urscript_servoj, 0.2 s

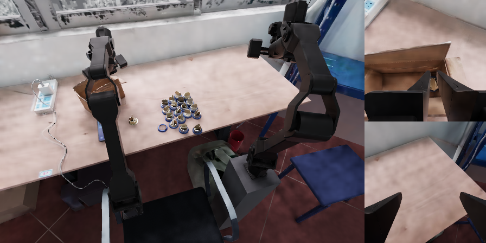R joints -27 70 74 -45 -1 1, 315 -387 270, 68 -32 -66, -44 -90 -2, 86. L joints -2 136 130 -54 -18 -26, 577 260 128, 49 29 -82, 48 -87 -1, 10. Camera -214 121 658, 61 -18 -77, -29 -96 0
servoj([-0.4677, 1.2272, 1.2873, -0.7826, -0.0213, 0.0093]) # right
rq_move(1) # right
servoj([-0.0431, 2.3687, 2.2763, -0.9471, -0.3129, -0.4561]) # left
rq_move(226) # left

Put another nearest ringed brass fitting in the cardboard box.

rq_move(0) # right
servoj([-0.1044, 2.1659, 1.9815, -0.8524, -0.2938, -0.3715]) # left
rq_move(219) # left
